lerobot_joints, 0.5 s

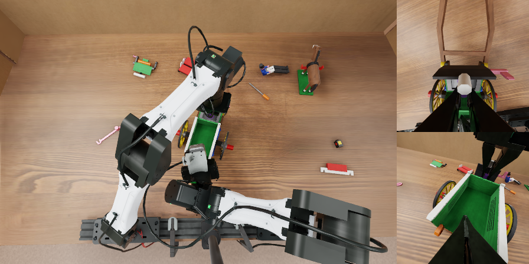R joints 75 98 39 3 58 42, 230 25 99, 90 5 -44, 12 -98 14, 0. L joints -38 131 120 -78 0 -21, 359 -17 115, 1 -1 -100, -27 -96 0, 12. Camera 59 26 791, 32 0 -95, -2 -100 0
{"right_j1.pos": 74.5, "right_j2.pos": 97.8, "right_j3.pos": 39.5, "right_j4.pos": 3.0, "right_j5.pos": 58.1, "right_j6.pos": 41.8, "right_grip.pos": 0, "left_j1.pos": -37.6, "left_j2.pos": 131.2, "left_j3.pos": 119.7, "left_j4.pos": -78.3, "left_j5.pos": -0.2, "left_j6.pos": -20.8, "left_grip.pos": 13}

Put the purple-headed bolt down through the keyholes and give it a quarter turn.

{"right_j1.pos": 74.5, "right_j2.pos": 98.4, "right_j3.pos": 38.5, "right_j4.pos": 2.7, "right_j5.pos": 55.6, "right_j6.pos": 41.5, "right_grip.pos": 0, "left_j1.pos": -37.6, "left_j2.pos": 131.2, "left_j3.pos": 119.9, "left_j4.pos": -78.7, "left_j5.pos": 0.0, "left_j6.pos": -20.9, "left_grip.pos": 45}
